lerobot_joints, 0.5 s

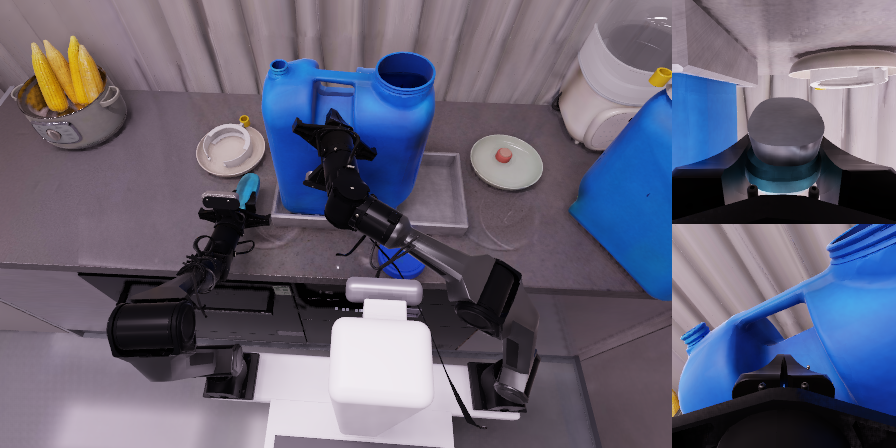R joints 62 112 -117 -73 56 -77, 399 79 340, 98 15 -13, 7 -86 -51, 0. L joints 5 80 -23 14 -38 -8, 371 296 105, 96 -6 -26, 7 100 1, 40. Camera -155 43 857, 52 3 -85, 4 -100 -1
{"right_j1.pos": 62.1, "right_j2.pos": 112.3, "right_j3.pos": -117.2, "right_j4.pos": -72.9, "right_j5.pos": 55.8, "right_j6.pos": -76.6, "right_grip.pos": 0, "left_j1.pos": 4.5, "left_j2.pos": 80.1, "left_j3.pos": -22.9, "left_j4.pos": 14.2, "left_j5.pos": -37.6, "left_j6.pos": -8.4, "left_grip.pos": 46}

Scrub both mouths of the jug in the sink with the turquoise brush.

{"right_j1.pos": 64.2, "right_j2.pos": 109.7, "right_j3.pos": -112.6, "right_j4.pos": -74.8, "right_j5.pos": 56.9, "right_j6.pos": -73.8, "right_grip.pos": 0, "left_j1.pos": 4.5, "left_j2.pos": 83.1, "left_j3.pos": -21.4, "left_j4.pos": 12.9, "left_j5.pos": -41.7, "left_j6.pos": -7.0, "left_grip.pos": 0}
